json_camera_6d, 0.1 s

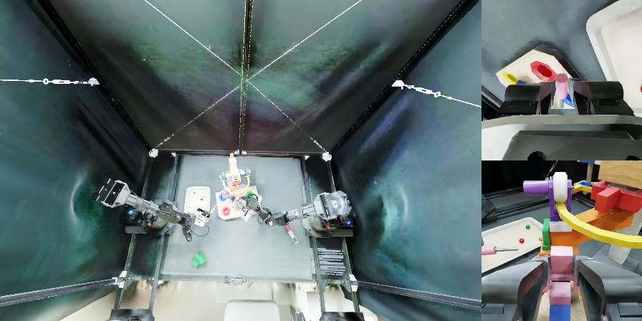R -14 212 1108, -77 -40 50, 60 -72 35, 19. L -175 296 1130, 55 14 82, -78 -25 57, 13. Camera 1240, 2 -44 -90
{"right": {"position": [-0.014, 0.212, 1.108], "rotation": [-0.222, -0.565, -0.795, 0.597, -0.723, 0.347], "gripper": 0.019}, "left": {"position": [-0.175, 0.296, 1.130], "rotation": [-0.288, 0.957, 0.030, -0.784, -0.254, 0.566], "gripper": 0.013}}

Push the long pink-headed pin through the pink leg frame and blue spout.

{"right": {"position": [-0.014, 0.212, 1.108], "rotation": [-0.221, -0.565, -0.795, 0.597, -0.723, 0.348], "gripper": 0.000}, "left": {"position": [-0.165, 0.308, 1.118], "rotation": [-0.311, 0.950, 0.026, -0.752, -0.263, 0.604], "gripper": 0.000}}
